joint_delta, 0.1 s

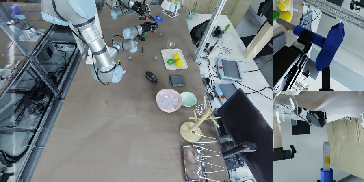R joints 23 -48 84 -9 57 -155, 544 48 335, 79 61 -7, -60 79 8, 20. L joints -24 -121 -113 -145 -62 -145, 488 13 418, 75 -62 -22, 46 26 85, 13. Camera 439 -1150 1009, -3 58 -82, 100 6 0

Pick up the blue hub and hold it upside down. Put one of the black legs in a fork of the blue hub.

R500500500500500500480 L500500500500500500515
